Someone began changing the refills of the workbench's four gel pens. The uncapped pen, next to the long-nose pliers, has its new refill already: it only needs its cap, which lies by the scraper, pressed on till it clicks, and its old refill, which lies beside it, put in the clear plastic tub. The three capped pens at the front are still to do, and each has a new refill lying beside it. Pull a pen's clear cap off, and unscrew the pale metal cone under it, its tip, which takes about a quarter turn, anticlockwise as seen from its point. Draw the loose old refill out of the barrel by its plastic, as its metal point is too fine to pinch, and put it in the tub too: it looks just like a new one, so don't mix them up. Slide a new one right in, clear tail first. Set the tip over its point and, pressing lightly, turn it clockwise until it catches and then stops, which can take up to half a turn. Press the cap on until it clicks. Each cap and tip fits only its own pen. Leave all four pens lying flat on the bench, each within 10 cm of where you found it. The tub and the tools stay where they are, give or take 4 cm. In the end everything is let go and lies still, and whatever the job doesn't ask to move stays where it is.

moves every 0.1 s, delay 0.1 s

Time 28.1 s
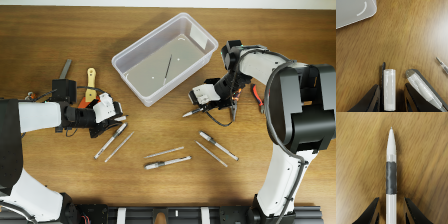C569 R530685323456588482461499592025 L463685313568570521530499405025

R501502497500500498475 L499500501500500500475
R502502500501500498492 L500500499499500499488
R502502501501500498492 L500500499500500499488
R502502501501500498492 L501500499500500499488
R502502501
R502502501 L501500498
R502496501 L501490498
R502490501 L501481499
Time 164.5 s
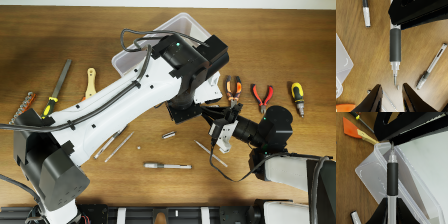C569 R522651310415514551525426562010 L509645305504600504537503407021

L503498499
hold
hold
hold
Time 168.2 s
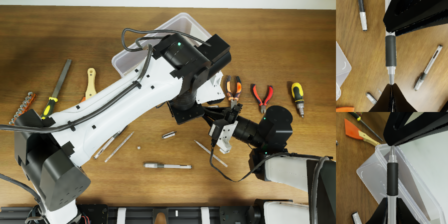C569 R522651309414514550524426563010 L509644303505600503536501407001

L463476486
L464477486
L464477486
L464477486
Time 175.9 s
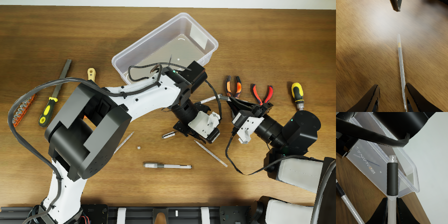C569 R543651317433515573540425553010 L531673293557569455433508426026

L498520489489496503500
L496517489490497503500
L497517489491498503500
L497517489491499502500
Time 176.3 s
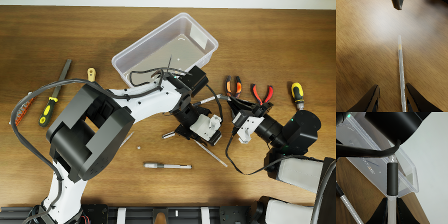C569 R543651317433515573540425552010 L532675292558568456435506424026

L497516490492499502500
L497515492493499502500
L498510494495500502500
L499504498
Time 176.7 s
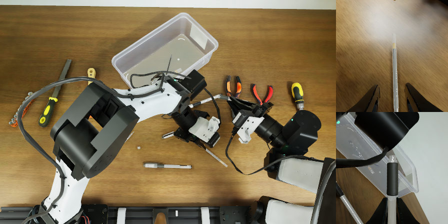C569 R543651317433515573540425552010 L531679290557567452436499423026

hold
hold
hold
L502506499500499500500
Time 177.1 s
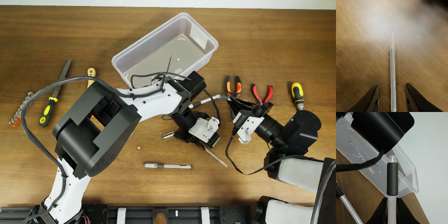C569 R543651317433515573540425552010 L531679289557566451436499423026

L503512498501498499500
L501517496
L498519493498499502500
L498517494498500502500
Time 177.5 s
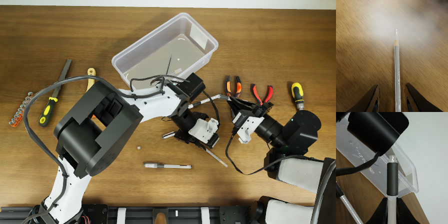C569 R543651317433515573540425552010 L532682290559566453438501422026

L498514495
L499508495
L499505495
L499505496
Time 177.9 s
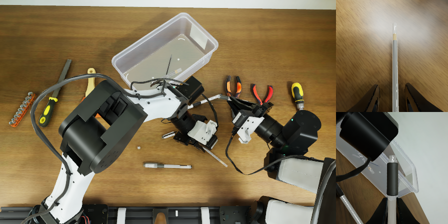C569 R543651317433515573540425552010 L532685289559565453438500422026

L499505496
L499505496
L498505496
L498505496
L498504496
L498504497
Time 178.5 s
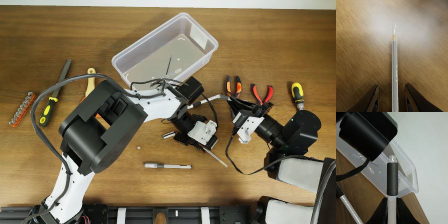C569 R543651317433515573540425552010 L532685289560565453438500422026

L498504498
L498504498
L498504499
L498504499500500503474
L498504499500500502474
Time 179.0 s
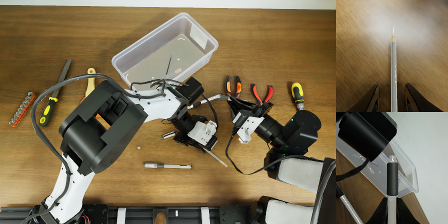C569 R543651317433515573540425552010 L532685289560564452438500422017

L498504500501500502494
L498504500
L498504500
L498504500
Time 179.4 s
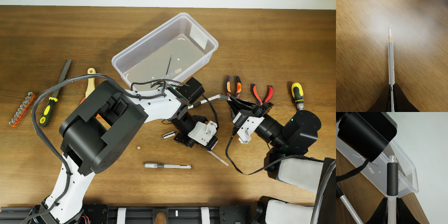C569 R543651317433515573540425552010 L532685289560564452437500422003

L498504500
L498504500
L498493500
L498482500
L490467502501494505498
L485452507504488505498
R498500499 L473434514507477508498
R496500498500498500491 L465421519507469510498
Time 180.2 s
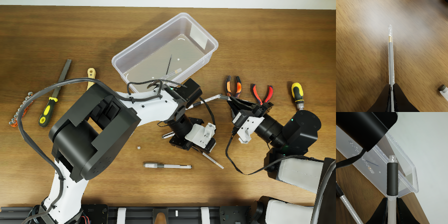C569 R543651317433515573540425552010 L527681286555570454442493419003

R487500495500495500491 L457418521506463513498
R477501491499491500491 L452423524506459514498
R470501488499488500491 L450428523506458515498
R468501487500488500491 L448430522506458516498
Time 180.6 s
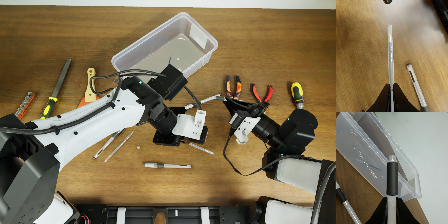C569 R539651316429515569538425554010 L513659288553582477473490404003

R468500486500488500491 L448428523507458516498
R469501486500488500491 L451422528511457514498
R470501486500488500491 L465432529513463510498
R470502486499488500491 L476446527512469507498
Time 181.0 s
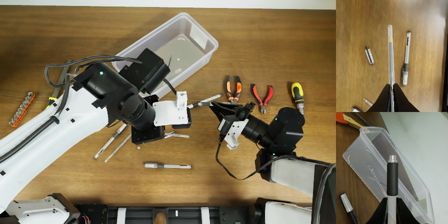C569 R529650312421514559530425559010 L496641291536593496513491401003

R479502491499492500491 L492467523509479502498
R489502496500496500491 L503480520507487499498
R496502499 L512489517505493497498
R497503499 L519492516505496496498
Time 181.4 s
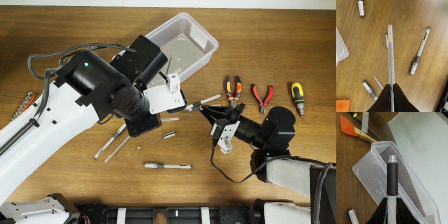C569 R523650310416514553525424560010 L493636296527596507533498406003

R497504499 L516488512505498495498
R497504499 L510483510505498494498
R498503499 L507479509506498494498
R499502500 L506478509506499494498
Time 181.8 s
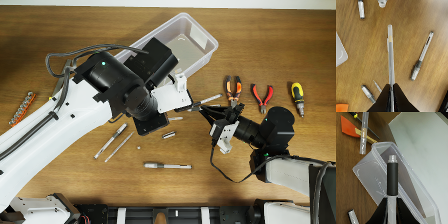C569 R523650310416514552525424561010 L495639297526596507535497406003

L506478509506499494498
L506478509506499493498
L504483506505499495498
L501488503503499496498
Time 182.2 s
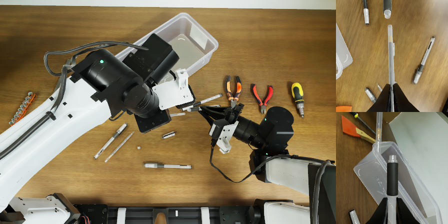C569 R522651310416514552525425561010 L497637299528595510535499406003

L500490501502500497498
L500491500502500497498
L501494499
L501498499
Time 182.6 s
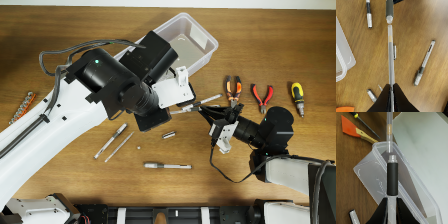C569 R522651310416514552525425561010 L497634299530594513535501406003

hold
hold
hold
hold
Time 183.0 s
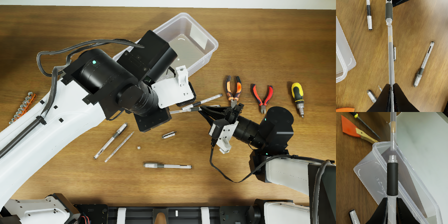C569 R522651310416514552525425561010 L498633299531594513535501406003

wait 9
R501499499
R501498499
R501498499 L500502500
R501498499 L501502500
R501498499 L503504501
R501498499 L504505502
R501498499 L505506502
R501498499 L506508502
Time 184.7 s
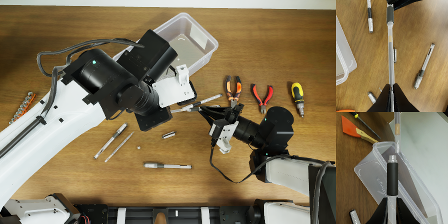C569 R522650309416514552525425561010 L498633300533594514535501406003

L505508501
L503508501498500502498
L502506500
L502506500
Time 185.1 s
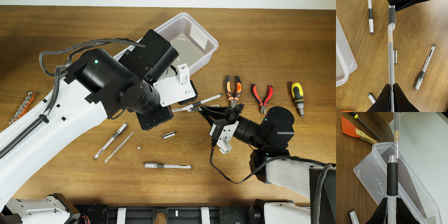C569 R522650309416514552525425561010 L499634300533594514536501407003

L503506500
L502506500
L502504500
L502502500
L502502500
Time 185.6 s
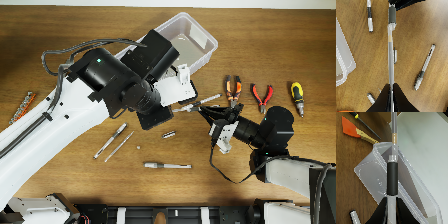C569 R522650309416515552525425562010 L499635301532594513536500407003

L502501500
hold
hold
hold
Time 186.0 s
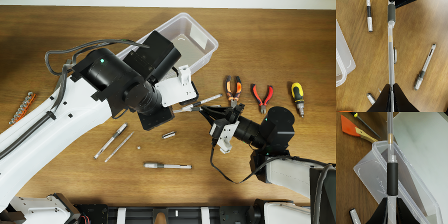C569 R523651310416515553525425561010 L499635301531594512536500407003

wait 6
L501498499
L502497499
L503496498
L503495498
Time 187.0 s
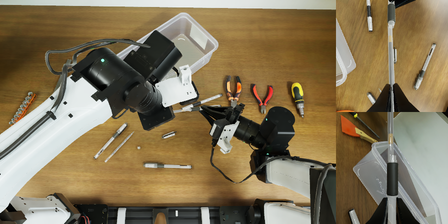C569 R523650309416514552525425561010 L499635300530595512536501407003

L503496499
L503496499
L503497500
L503497500
L503497499
L503497499
L503497499
L502497499
L500500500500500500498
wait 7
L500500500
L501499499
L501498499
L502498498
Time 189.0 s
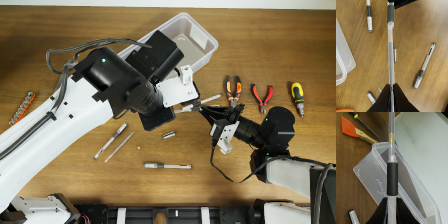C569 R523650309416514552525425561010 L500634300530595512536501407003

hold
L500500500
hold
L502501500
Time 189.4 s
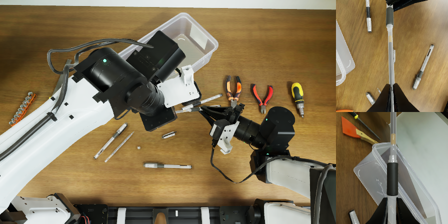C569 R523650309416514552525425561010 L500634300530595512536501407003

hold
L502501501
L502502502
L503502502
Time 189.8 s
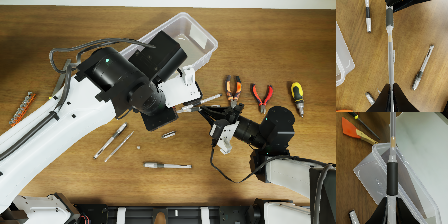C569 R522650309415514551525425561010 L501634300530595512536501407003

R501501501 L500500500
L500500500
R501501501
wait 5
R500501501500499501491 L502501501
R500501501500498503491 L504503502
